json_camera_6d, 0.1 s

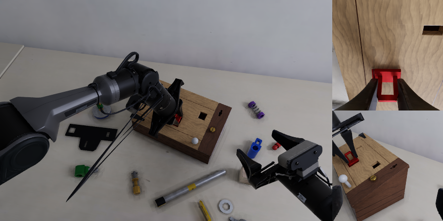R 218 81 594, -46 -54 71, 88 -38 28, 100. L 27 20 717, 39 40 83, 43 -88 22, 21. Camera 697, 0 -60 -80
{"right": {"position": [0.218, 0.081, 0.594], "rotation": [-0.116, -0.753, -0.648, 0.881, -0.379, 0.283], "gripper": 0.100}, "left": {"position": [0.027, 0.020, 0.717], "rotation": [-0.815, -0.275, 0.510, 0.432, -0.875, 0.219], "gripper": 0.021}}

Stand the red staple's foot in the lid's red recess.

{"right": {"position": [0.218, 0.081, 0.594], "rotation": [-0.116, -0.753, -0.648, 0.881, -0.379, 0.283], "gripper": 0.100}, "left": {"position": [0.028, 0.019, 0.709], "rotation": [-0.812, -0.280, 0.511, 0.443, -0.867, 0.229], "gripper": 0.000}}
